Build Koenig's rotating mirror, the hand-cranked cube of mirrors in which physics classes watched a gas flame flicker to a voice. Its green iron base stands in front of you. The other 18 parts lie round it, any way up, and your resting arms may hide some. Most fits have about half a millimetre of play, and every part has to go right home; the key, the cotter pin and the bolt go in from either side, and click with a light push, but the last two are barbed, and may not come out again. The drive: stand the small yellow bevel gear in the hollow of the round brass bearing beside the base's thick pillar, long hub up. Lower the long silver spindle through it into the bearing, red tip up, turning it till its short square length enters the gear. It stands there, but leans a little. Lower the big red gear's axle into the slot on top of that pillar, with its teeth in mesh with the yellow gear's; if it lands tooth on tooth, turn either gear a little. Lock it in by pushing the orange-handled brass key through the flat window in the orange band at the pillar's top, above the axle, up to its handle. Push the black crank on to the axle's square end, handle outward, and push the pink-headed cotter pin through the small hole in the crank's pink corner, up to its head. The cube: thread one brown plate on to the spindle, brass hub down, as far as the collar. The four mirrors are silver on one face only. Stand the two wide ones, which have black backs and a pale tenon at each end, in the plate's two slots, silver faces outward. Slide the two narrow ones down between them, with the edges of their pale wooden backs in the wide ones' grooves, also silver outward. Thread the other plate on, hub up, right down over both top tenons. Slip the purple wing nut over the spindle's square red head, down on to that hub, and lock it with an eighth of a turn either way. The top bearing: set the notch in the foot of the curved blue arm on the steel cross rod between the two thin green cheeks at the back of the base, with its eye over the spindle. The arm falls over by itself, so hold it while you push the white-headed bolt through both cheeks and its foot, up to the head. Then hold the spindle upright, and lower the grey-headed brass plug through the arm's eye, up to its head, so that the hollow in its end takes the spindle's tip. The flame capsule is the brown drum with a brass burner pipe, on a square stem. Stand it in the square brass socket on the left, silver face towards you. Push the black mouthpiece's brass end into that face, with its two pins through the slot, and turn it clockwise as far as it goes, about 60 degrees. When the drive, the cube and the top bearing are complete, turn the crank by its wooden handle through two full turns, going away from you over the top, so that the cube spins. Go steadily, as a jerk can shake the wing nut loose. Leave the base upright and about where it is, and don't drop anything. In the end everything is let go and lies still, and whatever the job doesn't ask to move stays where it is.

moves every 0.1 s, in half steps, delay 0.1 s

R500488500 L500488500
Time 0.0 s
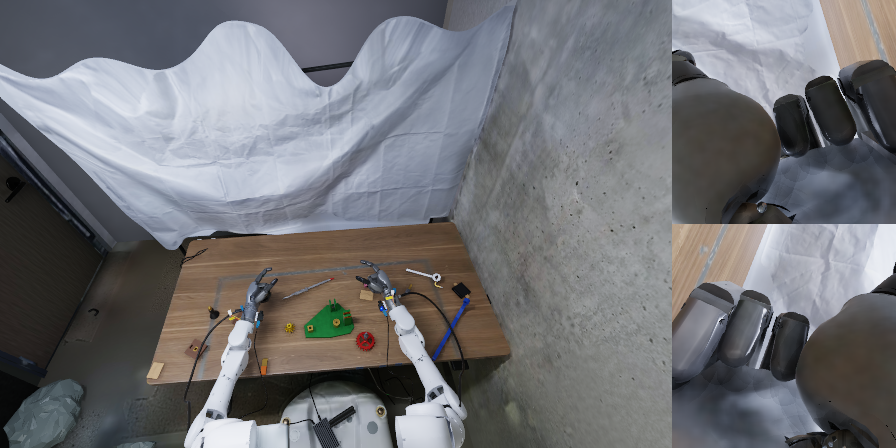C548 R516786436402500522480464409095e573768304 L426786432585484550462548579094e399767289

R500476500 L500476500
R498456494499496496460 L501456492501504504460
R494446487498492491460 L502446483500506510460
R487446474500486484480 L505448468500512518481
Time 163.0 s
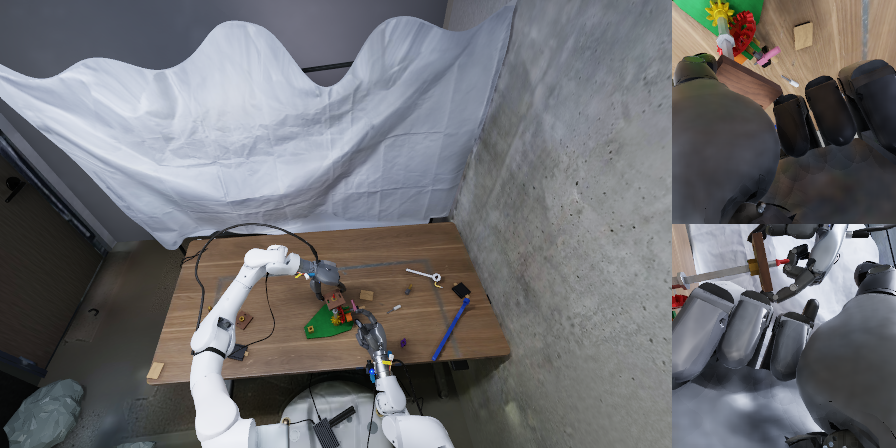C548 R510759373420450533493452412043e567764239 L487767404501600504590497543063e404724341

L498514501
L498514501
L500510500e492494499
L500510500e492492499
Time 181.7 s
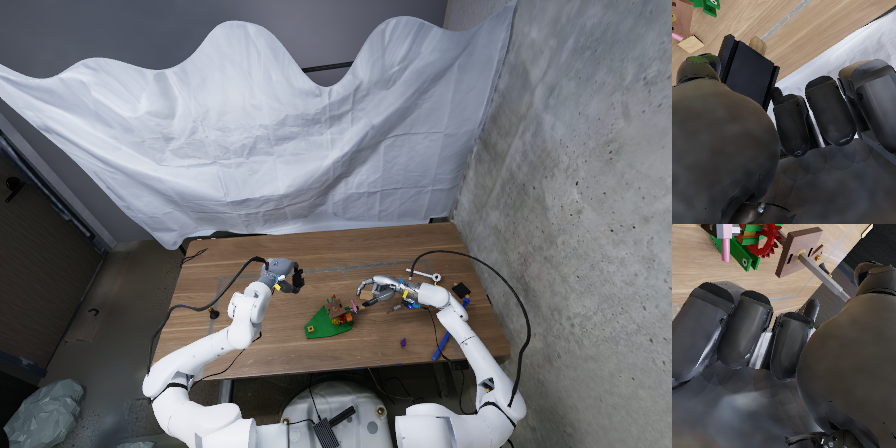C548 R517765394430557456533471410043e603742301 L458733397517597517480486597057e378730316

L561476512505490462490e532516530
L560490508504490463490e532522523
L556494506504490463490
L555504504504490463490
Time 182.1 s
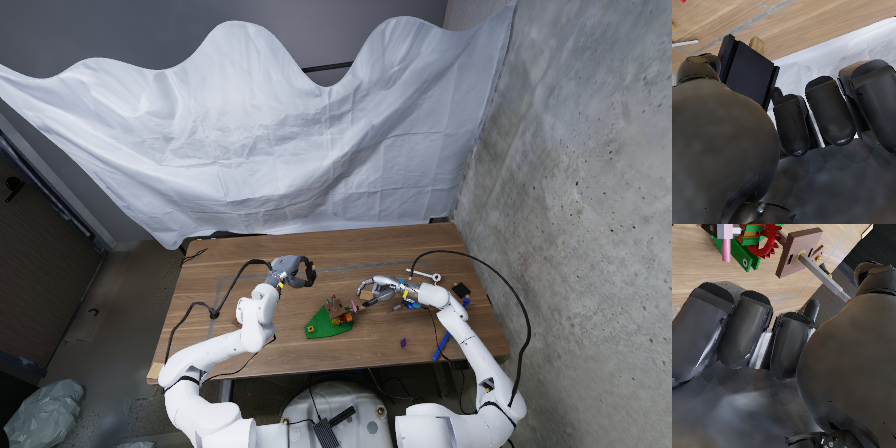C548 R517765394431557456533470410043e603742301 L469728400539589524469489594057e385735321

L551516502503490462490
L553530498502490465490
L552540497501490466490
L549556494497494477490e582602439
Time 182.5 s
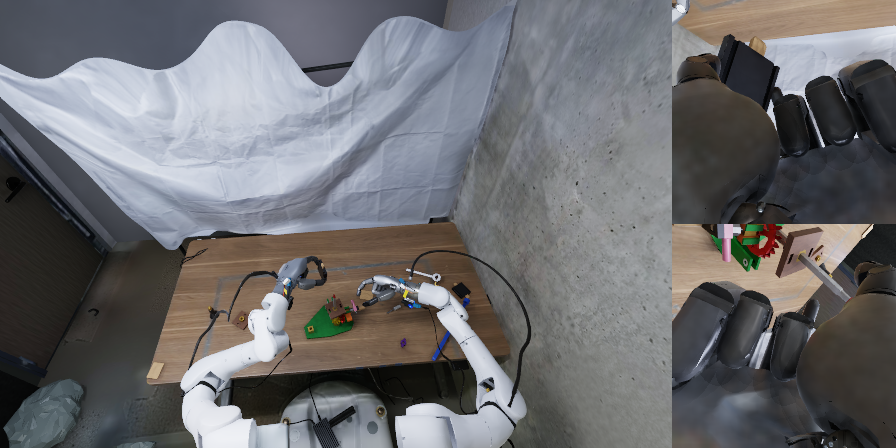C548 R517765394431557456533471410043e603741301 L479731401558576531460494591057e396749318

L545568492497496487490e578592428
L536564494495498491490
L529566492496500495490
L526566491e543548429
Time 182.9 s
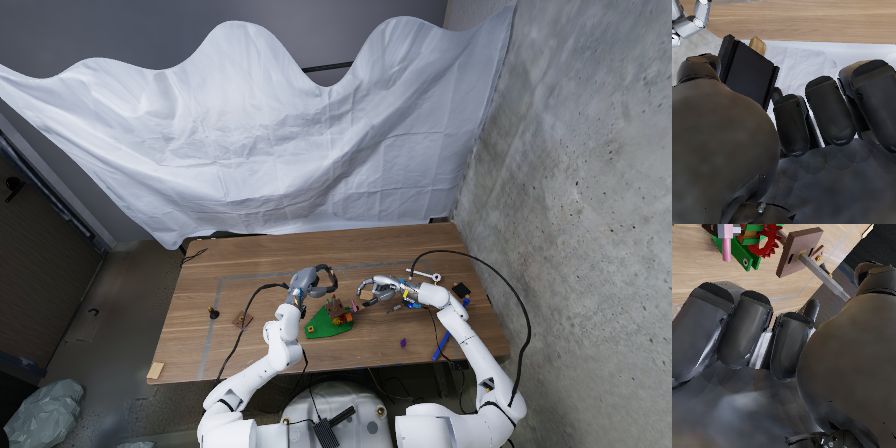C548 R517765394431557456533471410043e603741301 L488741400563570532457498590057e409764307

L525570490e543544426
L520574489
L510576490
L507566489
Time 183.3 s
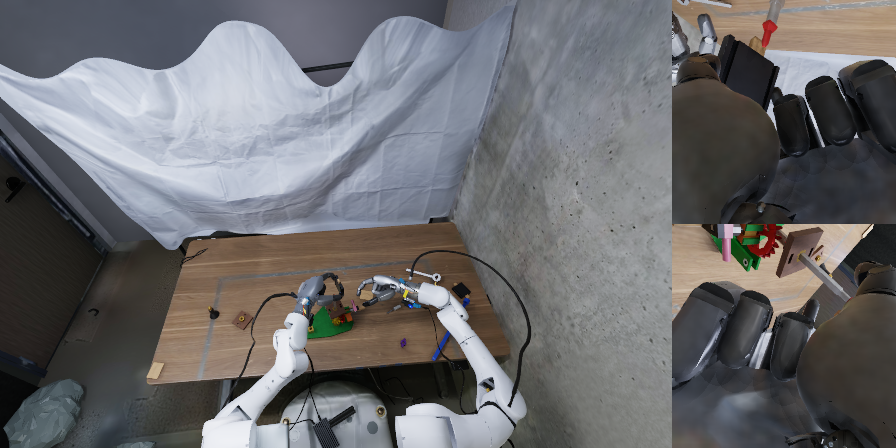C548 R517765394431557456533471410043e603741301 L493754399564570531458498591057e415771295

L501562492
L496554495
L493552495
L492538496
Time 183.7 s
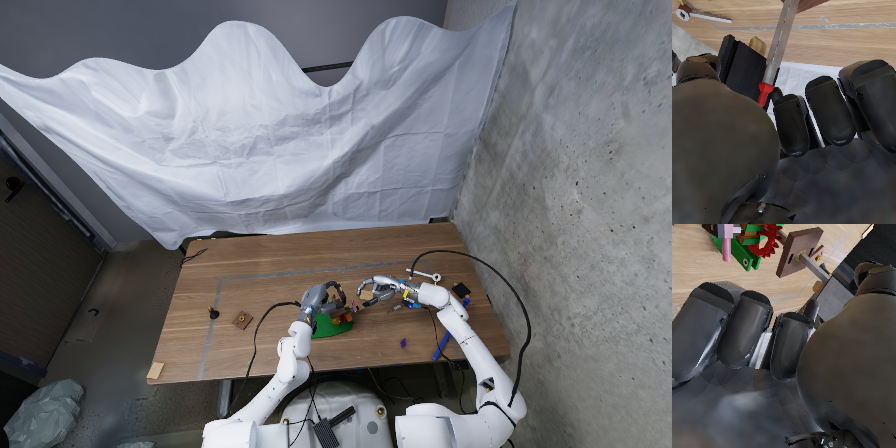C548 R517765394431557456533471410043e603741301 L494765397564570531458498591057e415774286

L492530499
L491524502
L491522502
L493518503
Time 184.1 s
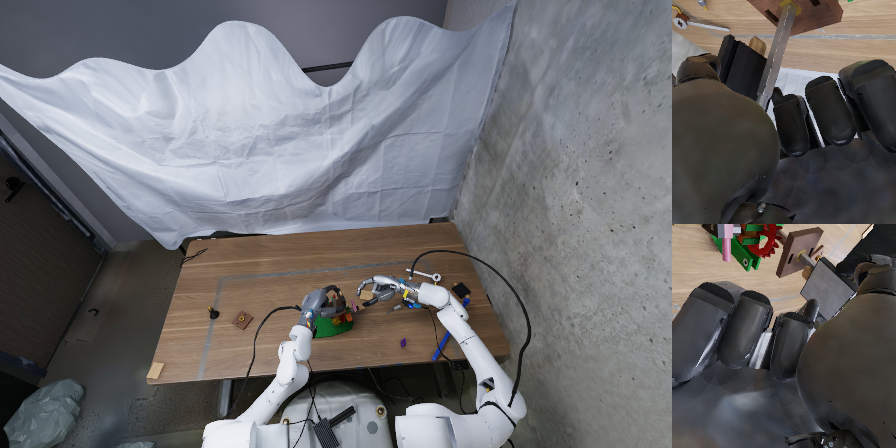C548 R517765394431557456533471410043e603741301 L494771397564570531458499591057e415774282

L493516503
L493512503
L493512503
L494512505
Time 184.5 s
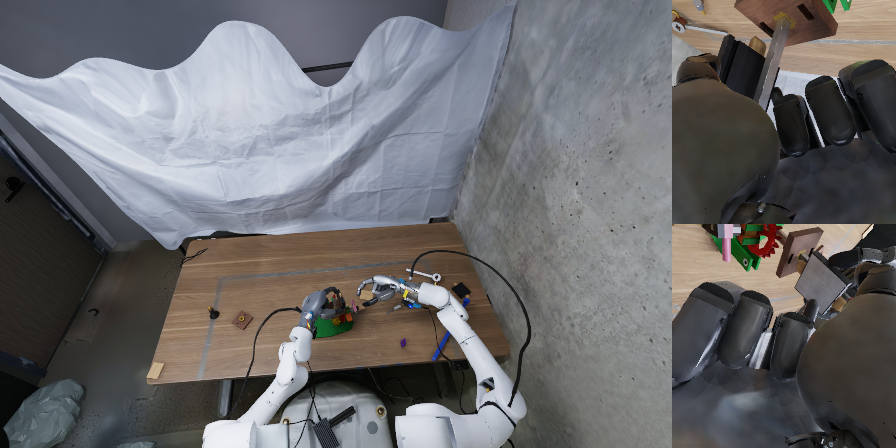C548 R517765394431557456533471410043e603741301 L494774397564570531458499591057e414774280

L493508503
L494502502
L494498502
L494498502
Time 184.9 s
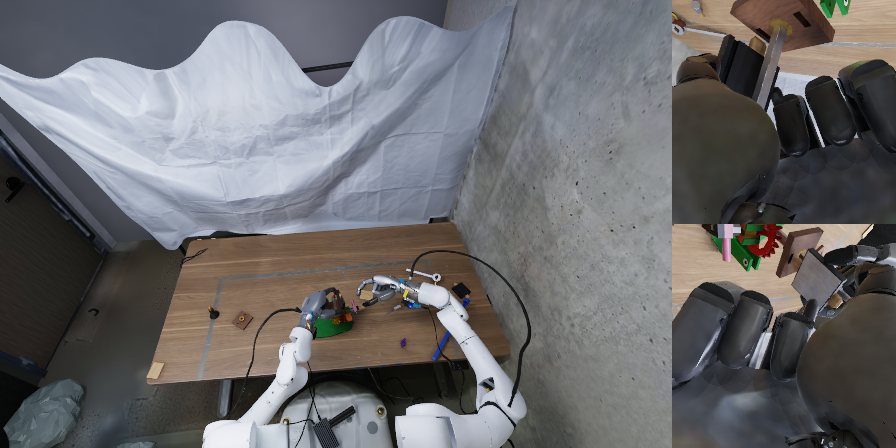C548 R517765394431557456533471410043e603741301 L493776397564570531458499591057e414774279

L494498502
L494498502
L496498501
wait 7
L500502503
L500506503502498499490
L500512503
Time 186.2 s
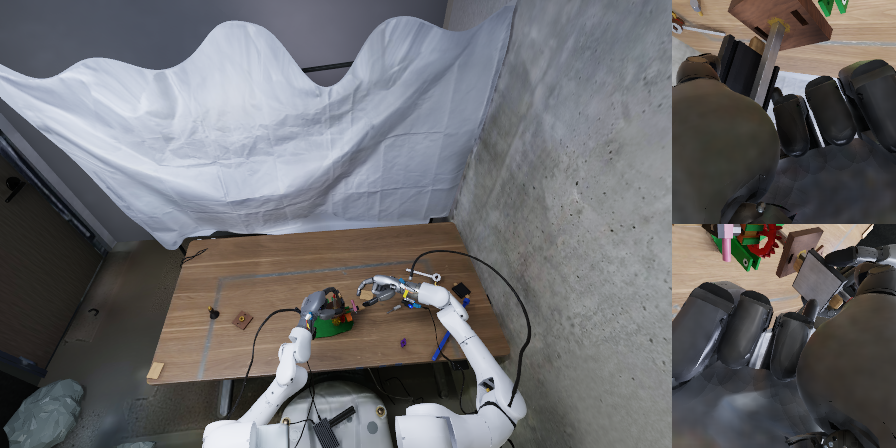C548 R517765394431557456533471410043e603741301 L493776398564570532457498590057e414774279

L503516500
L503514500
L502510499
L502508499
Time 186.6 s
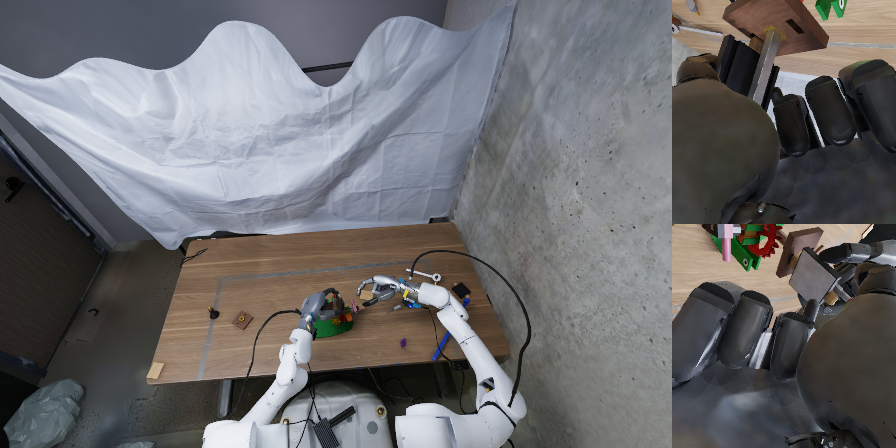C548 R517765394431557456533471410043e603741301 L493778398564570532457498590057e415774278

L501510502
L501512502
L500516500
L502514499
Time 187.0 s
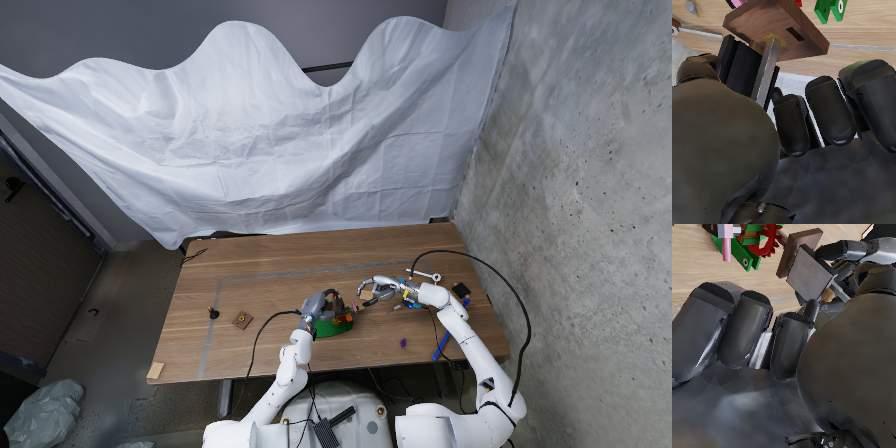C548 R517765394431557456533471410043e603741301 L493779398564570532457498590057e415775277

L502512499
L501510502
L501508502
L500504500
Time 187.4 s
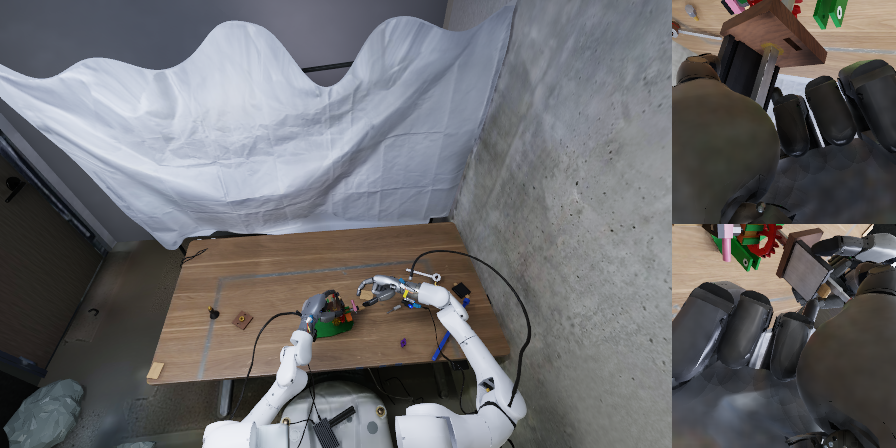C548 R517765394431557456533471410043e603741301 L493781398564570532457498590057e415775276

L502504499
L502504499
L502504499
L502504499
L502504499
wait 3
L500502500500500500516
L500502500500500500516
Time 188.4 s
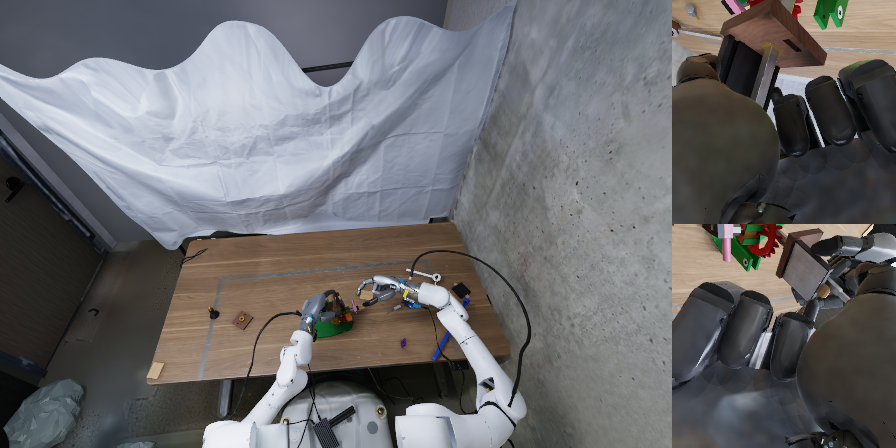C548 R517765394431557456533471410043e603741301 L493781398564570532457498590057e415775276

L500502500500500500515
hold
L500496500
L500496500
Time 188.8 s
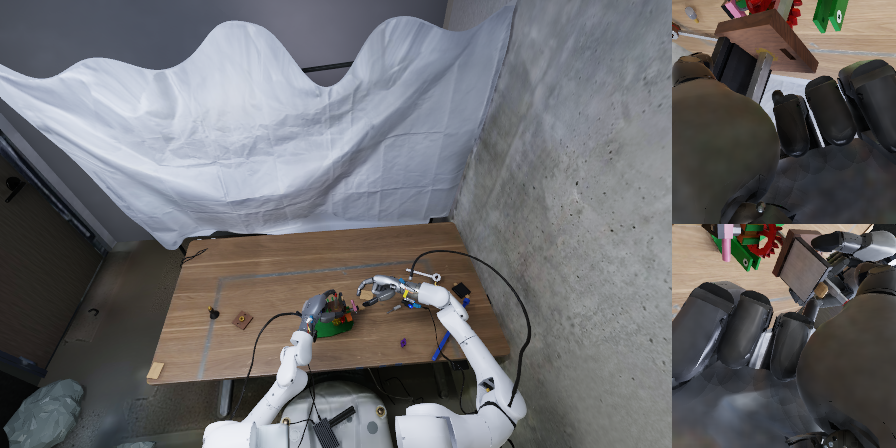C548 R517765394431557456533471410043e603741301 L493782398564570532457499590068e415775276

L500496500
L500494503
L500494503
L500494503
L500494503
L500494503
L500496500
hold
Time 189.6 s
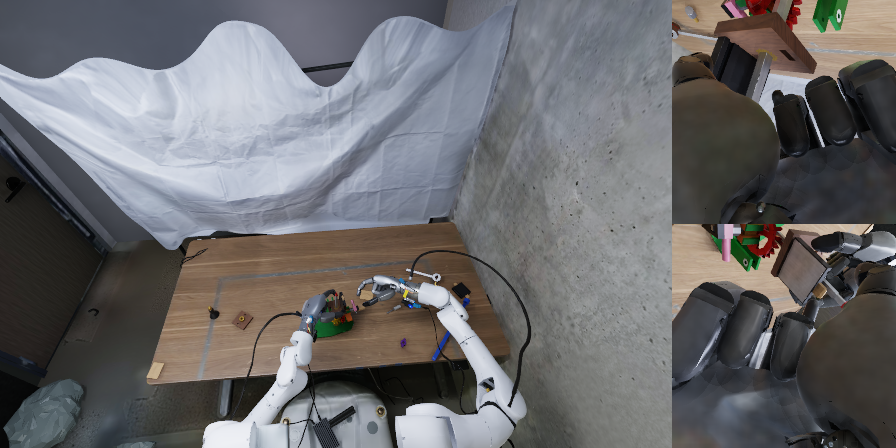C548 R517765394431557456533471410043e603741301 L493782398564570532457498590068e415775276

hold
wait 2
R513506507499504496530 L496494498
R527512511498508491530 L492490496
R549520519499514486516 L480480491
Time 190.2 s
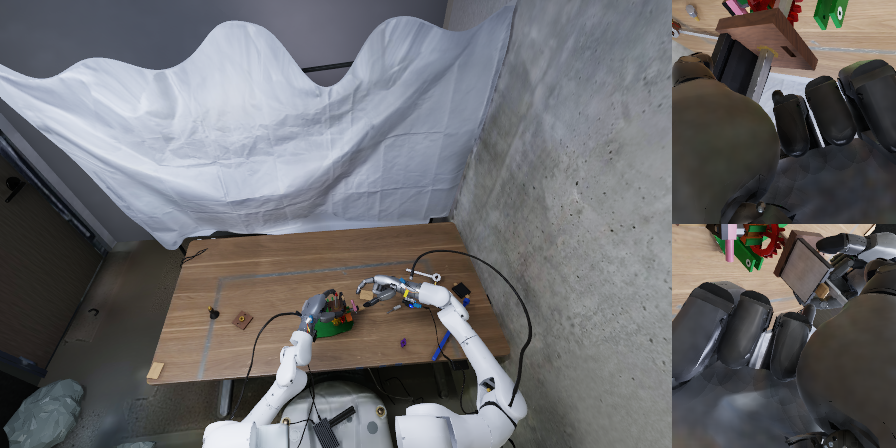C548 R519765395431558457531470410064e604740301 L493781398564570532457498590068e414774276

R560528520498516481500 L471474487
R560528520498514481500 L470472488
R560528520498514481500 L474476490
R563528524496516480500 L478482492
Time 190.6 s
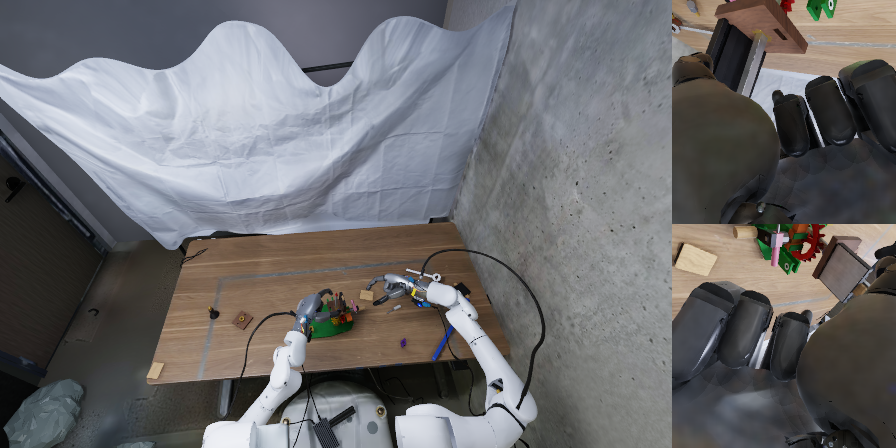C548 R530770399434566463518466408072e607735299 L488776395564570532457498590068e411774275

R567530525496518480500 L481484492
R544520516497512487500e501502492 L488490494
R544522513497510487500e499510493 L493496498
R551524518497514484500
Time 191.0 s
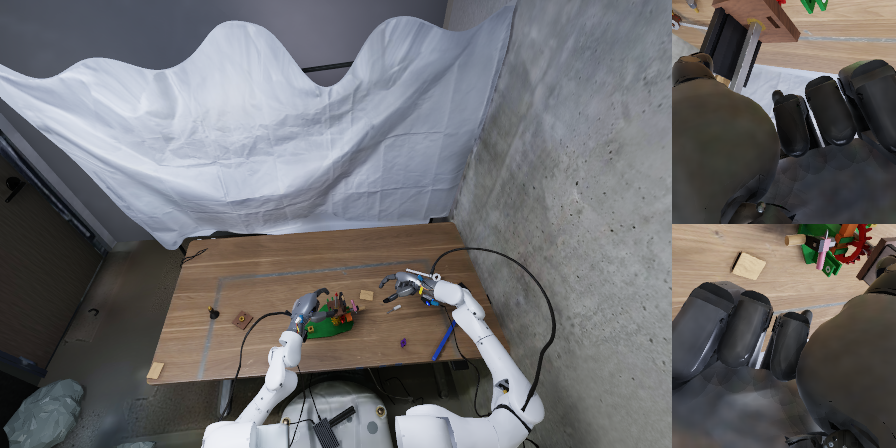C548 R541774404440573468505463407072e609732297 L485773394564569532457498590068e409773274

R564526525498516481500
R544518516498510488500
R544520516497512487500e499508498
R555526520498514481500e497508500
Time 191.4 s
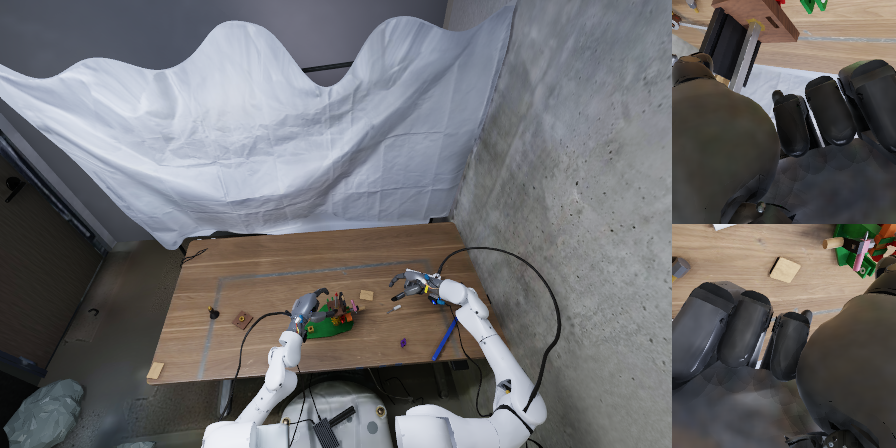C548 R551779408445579471493461408072e610731297 L485773394564570532457498590068e409773274

R560524523498516481500
R538516515498510488500
R542516517498510488500
R553522521497514484500e495508507
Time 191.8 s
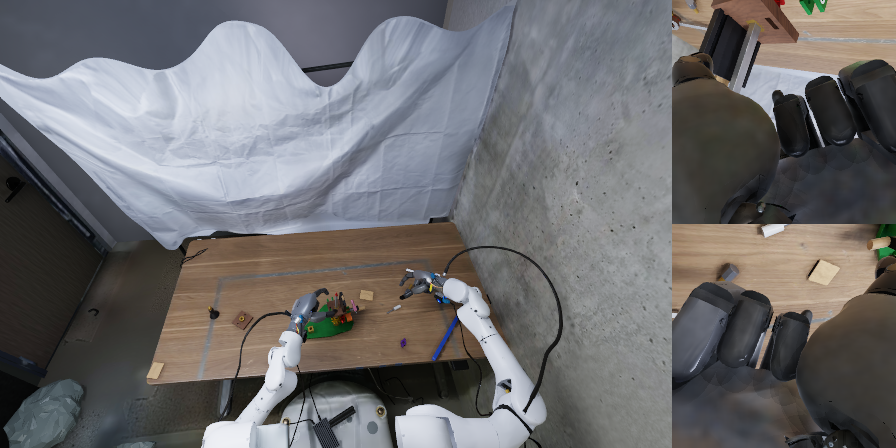C548 R561783411452584475481461410072e609731297 L485773394564570532457498590068e409773274

R567526528498518481500e495510509
R538514518500510490500
R539516517498510488500
R553524521499514483500
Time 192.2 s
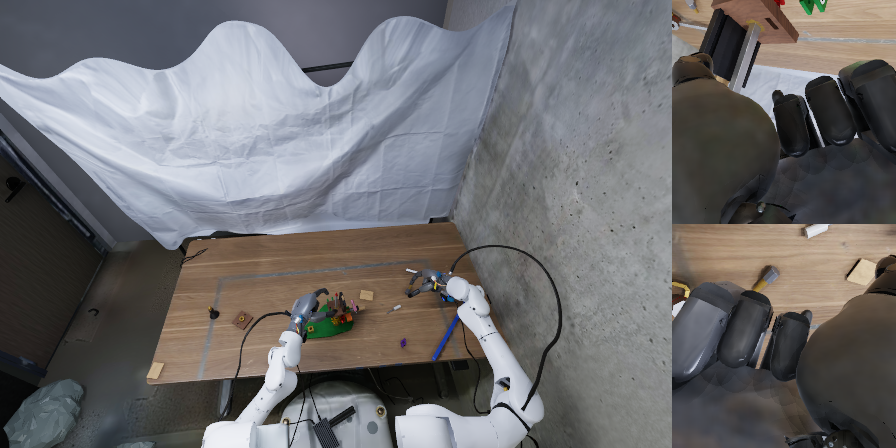C548 R571787415459588477469463413072e609731299 L485773394564570532457498590068e409773274

R564526528499518480500
R541516518498510488500e492512512
R541516518498510488500e491514515
R550520524497514484500
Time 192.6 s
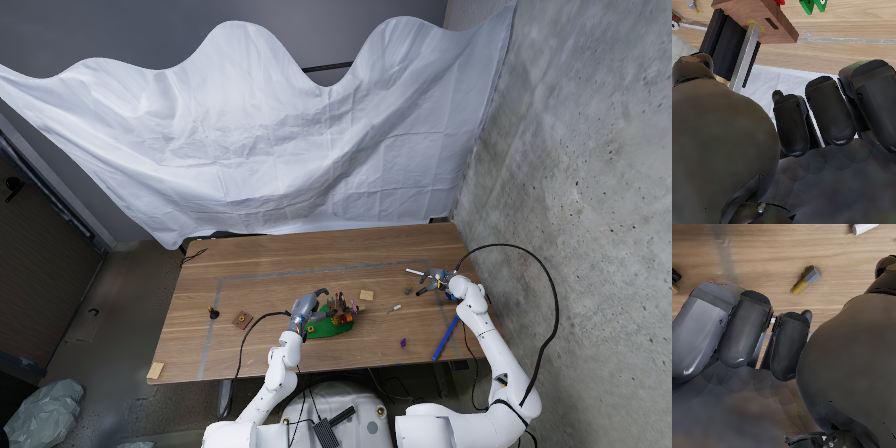C548 R582791419467592480457466416072e608732301 L485773394564570532457498590068e409773274

R560526526498516481500
R538516518498510488500
R538516518498510488500
R552522522499514483500
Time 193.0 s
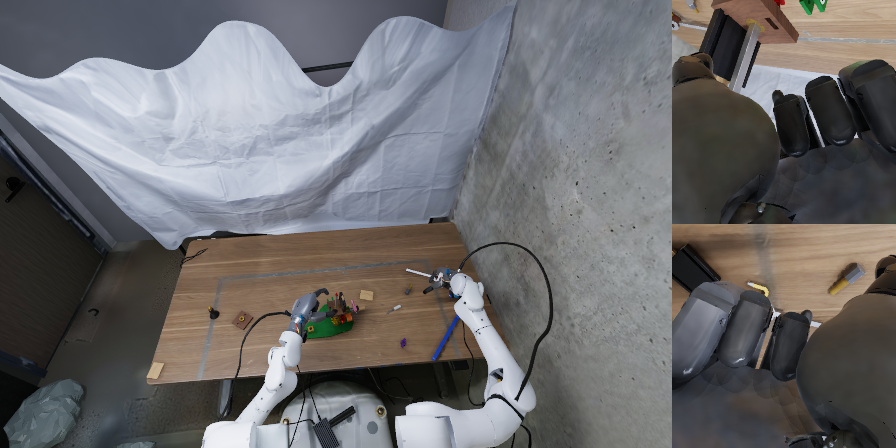C548 R592796423476595481446470421072e607732305 L485773394564570532457498590068e409773274

R561528528498516481500
R536518519498510488500
R536516519498510488500
R552522522497514484500
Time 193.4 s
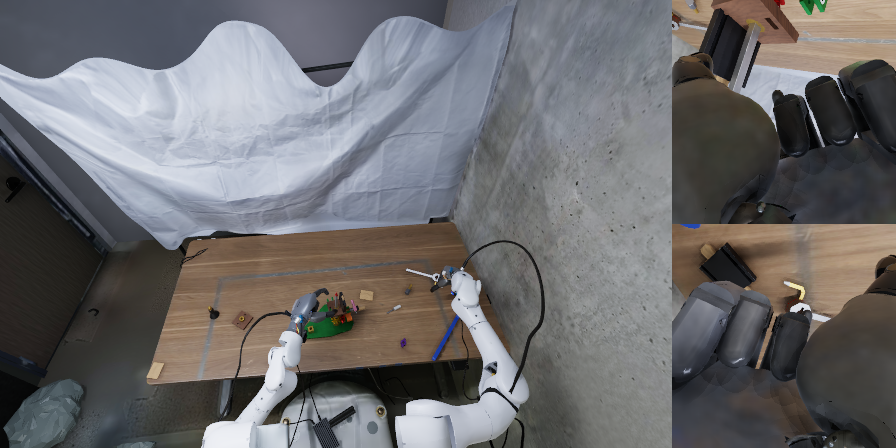C548 R602800427485597481436476427072e604734310 L485773394564570532457498590068e409773274

R561528525498518481500
R535518518498510488500
R535518521500510490500
R551522525499514483500
